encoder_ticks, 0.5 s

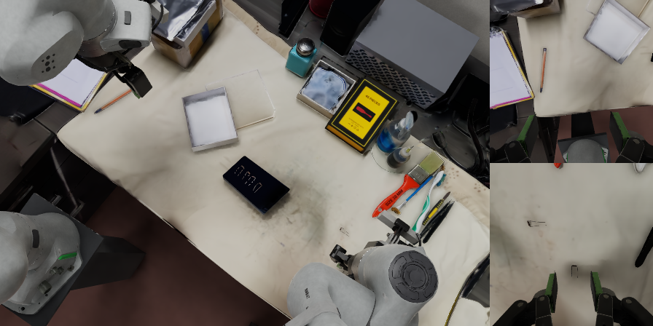R joints 0 -10 0 -173 -1 162 4, 307 -303 49, 0 0 -100, -6 -100 0, 45. L joints -7 -29 3 -152 2 122 5, 371 268 242, -1 0 -100, -18 -98 0, 87. Camera 212 -93 997, 18 11 -98, 52 -85 0
2043,1933,2045,84,2036,3893,2099,45,1963,1717,2078,323,2065,3431,2106,87

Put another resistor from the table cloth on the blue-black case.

2043,1995,2043,90,2035,3943,2092,23,1963,1717,2078,323,2065,3431,2106,88
